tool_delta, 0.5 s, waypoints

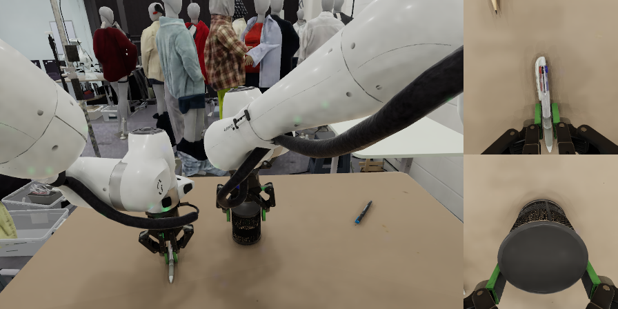R 18 464 586, 0 100 0, 100 0 -2, 82. L -178 526 525, 0 100 0, 98 0 18, 10. Camera 539, -2 42 91, 100 4 0

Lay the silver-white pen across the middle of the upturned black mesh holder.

R494509463500500501500 L503510463500500501490
